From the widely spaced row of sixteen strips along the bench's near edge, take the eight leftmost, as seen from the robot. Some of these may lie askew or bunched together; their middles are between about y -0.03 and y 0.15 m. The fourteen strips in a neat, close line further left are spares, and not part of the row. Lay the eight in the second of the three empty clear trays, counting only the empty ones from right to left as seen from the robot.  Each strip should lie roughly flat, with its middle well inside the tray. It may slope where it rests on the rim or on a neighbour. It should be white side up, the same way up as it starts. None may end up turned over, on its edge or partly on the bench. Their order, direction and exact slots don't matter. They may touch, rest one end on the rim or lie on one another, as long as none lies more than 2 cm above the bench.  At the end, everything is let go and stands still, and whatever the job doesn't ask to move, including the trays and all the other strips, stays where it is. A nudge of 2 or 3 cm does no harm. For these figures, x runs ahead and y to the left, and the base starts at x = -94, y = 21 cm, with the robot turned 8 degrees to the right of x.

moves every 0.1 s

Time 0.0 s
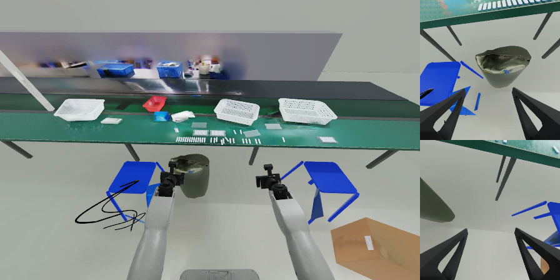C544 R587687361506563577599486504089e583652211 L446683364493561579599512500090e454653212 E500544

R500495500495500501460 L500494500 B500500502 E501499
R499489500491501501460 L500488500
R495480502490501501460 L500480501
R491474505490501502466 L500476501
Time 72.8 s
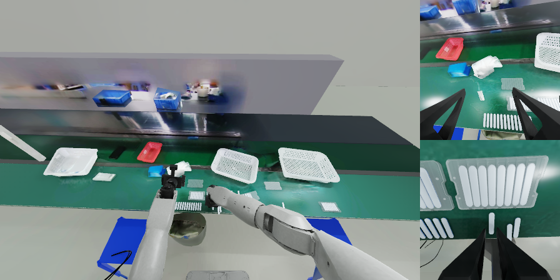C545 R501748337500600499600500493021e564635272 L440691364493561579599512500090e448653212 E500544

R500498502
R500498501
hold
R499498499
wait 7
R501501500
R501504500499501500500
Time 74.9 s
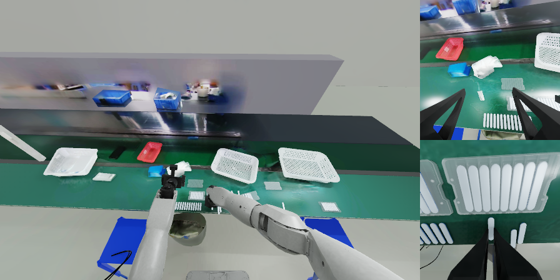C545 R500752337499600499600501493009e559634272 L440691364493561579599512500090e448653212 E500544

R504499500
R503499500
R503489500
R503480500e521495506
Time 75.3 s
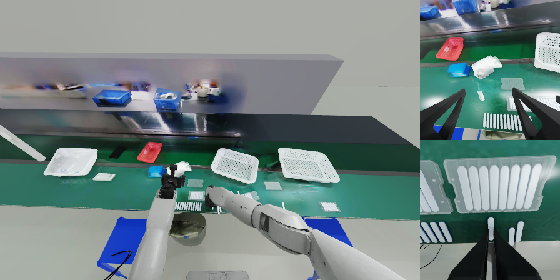C545 R500750337500600499600500493009e562634273 L440691364493561579599512500090e448653212 E500544

R515471504500499500500e539492508
R530464510500497500500
R541470516501497500500
R546481517501497500500
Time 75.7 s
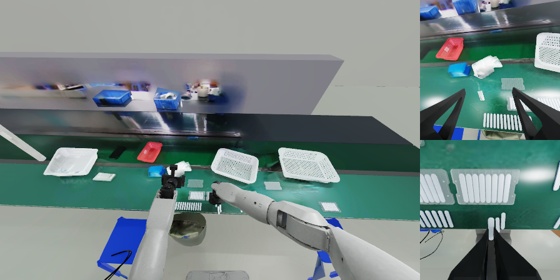C545 R506740338499600499600501497009e576632275 L440691364493561579599512500090e448653212 E500544

R545489512501497499500
R524492505
R522495504500497500500e520487507
R524496505500495501500e520485509
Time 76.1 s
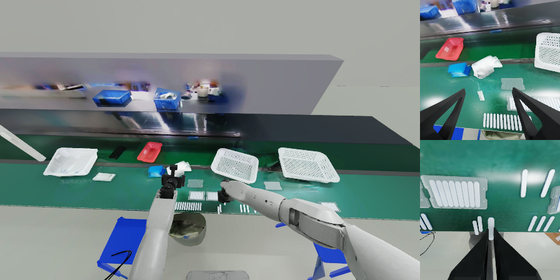C545 R521739340501600499600499502009e587629276 L440691364493561579599512500090e448653212 E500544

R533493512500495501500
R530492515
R533495512501498499500
R532497508500496500500
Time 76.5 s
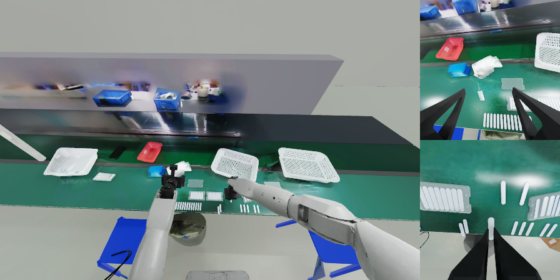C545 R533737345500600500600500506009e595625278 L440691364493561579599512500090e448653212 E500544

R535498507500494500500e521484506
R525497505500497500500e515486506
R529493511501498499500
R529492513501496501500
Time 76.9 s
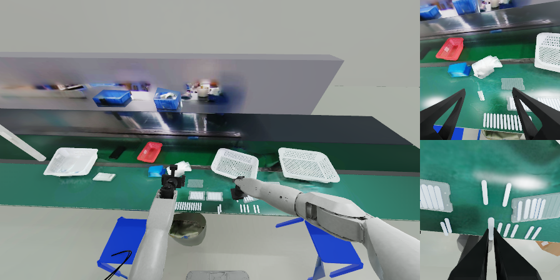C545 R544738346500600499599500512009e601621279 L440691364493561579599512500090e448653212 E500544

R534494512500495501500
R527496507
R530497508500498499500
R531497508500496500500
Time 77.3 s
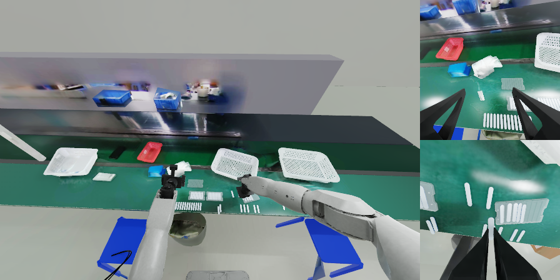C545 R554738349500600499598501518009e606618280 L440691364493561579599512500090e448653212 E500544

R537496509500496500500
R527495509
R530496509501499499500e510496497
R527498507e508497496
